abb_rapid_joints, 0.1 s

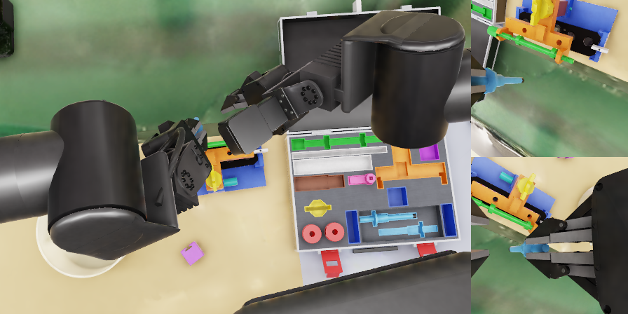R joints -70 -44 90 -130 -22 49 33, 354 11 245, 12 52 -84, 89 31 32, 25. L joints -85 45 -97 -136 -79 -62 -49, 338 81 258, 47 -24 -85, 87 31 39, 9. Camera 190 50 904, 15 -3 -99, -22 -98 0
T_ROB_R: MoveAbsJ [-70.5,-44.0,90.3,-129.9,-22.2,48.6,33.0], vmax, fine, tool0;
T_ROB_R: g_MoveTo 25.1;
T_ROB_L: MoveAbsJ [-84.8,45.0,-97.3,-135.8,-79.1,-62.1,-49.2], vmax, fine, tool0;
T_ROB_L: g_MoveTo 9.4;

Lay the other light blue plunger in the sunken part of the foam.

T_ROB_R: MoveAbsJ [-75.1,-47.4,92.1,-133.2,-17.4,47.1,37.9], vmax, fine, tool0;
T_ROB_R: g_MoveTo 26.0;
T_ROB_L: MoveAbsJ [-83.4,43.7,-98.7,-138.7,-83.1,-61.4,-53.5], vmax, fine, tool0;
T_ROB_L: g_MoveTo 0.0;
